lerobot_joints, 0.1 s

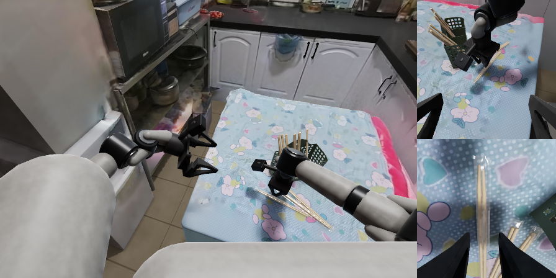R joints -13 33 -39 -98 -31 66 -59, 456 -194 60, 0 2 -100, 84 -54 -1, 29. L joints 2 52 -13 -129 18 16 -64, 433 43 283, 1 -89 -45, -100 0 -1, 89. Torso joints 623. Base. Camera 64 58 730, 70 0 -71, 0 -100 0
{"right_j1.pos": -13.0, "right_j2.pos": 33.3, "right_j3.pos": -39.0, "right_j4.pos": -98.2, "right_j5.pos": -31.1, "right_j6.pos": 65.7, "right_j7.pos": -59.3, "right_grip.pos": 33, "left_j1.pos": 2.2, "left_j2.pos": 51.9, "left_j3.pos": -12.6, "left_j4.pos": -128.6, "left_j5.pos": 17.7, "left_j6.pos": 15.5, "left_j7.pos": -64.1, "left_grip.pos": 99, "t1.pos": 623.2, "forward.pos": 0.0, "left.pos": 0.0, "turn_left.pos": 0.0}

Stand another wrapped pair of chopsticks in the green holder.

{"right_j1.pos": -13.0, "right_j2.pos": 32.4, "right_j3.pos": -39.3, "right_j4.pos": -96.9, "right_j5.pos": -31.4, "right_j6.pos": 65.2, "right_j7.pos": -58.8, "right_grip.pos": 34, "left_j1.pos": 2.2, "left_j2.pos": 51.9, "left_j3.pos": -12.6, "left_j4.pos": -128.6, "left_j5.pos": 17.7, "left_j6.pos": 15.5, "left_j7.pos": -64.1, "left_grip.pos": 99, "t1.pos": 623.2, "forward.pos": 0.0, "left.pos": 0.0, "turn_left.pos": 0.0}
